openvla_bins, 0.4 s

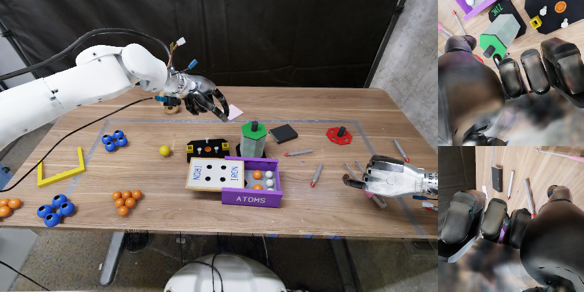R 399 94 659, 2 0 100, 95 30 -2, 46, tips -26 -133 242, -24 -191 243, -3 -138 146, 20 -138 142, 36 -148 131. L 17 -84 657, 60 75 28, 9 -41 91, 35, tips -30 145 230, -31 187 230, -6 148 137, 11 154 131, 27 162 117. Camera 631, -1 -68 -73

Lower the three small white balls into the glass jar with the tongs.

155 132 131 155 121 79 132 128 128 128 128 128 128 128 128 128 128 128 128 128 128 128 157 111 128 164 142 173 100 128 128 128 128 128 128 128 128 128 128 128 128 128 128 128
